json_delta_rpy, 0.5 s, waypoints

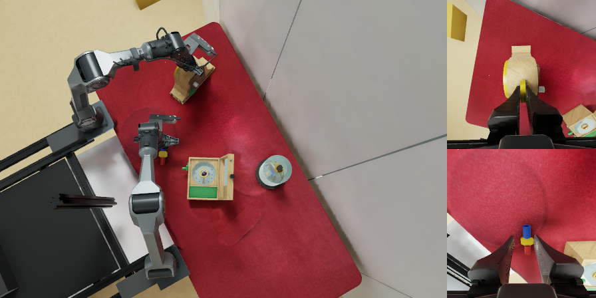R 178 104 61, -2 2 -100, 85 -53 -3, 36. L 412 290 171, 14 6 -99, 36 -93 0, 9. Camera 283 -223 1397, 8 14 -99, 88 -48 0

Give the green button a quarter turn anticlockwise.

{"right": {"position": {"x": -15.8, "y": 75.3, "z": 8.4}, "rotation": {"roll": 18.9, "pitch": 5.4, "yaw": -13.4}, "grip": 0.37}, "left": {"position": {"x": -4.8, "y": 5.4, "z": 24.1}, "rotation": {"roll": 0.1, "pitch": -0.7, "yaw": -10.8}, "grip": 0.00}}
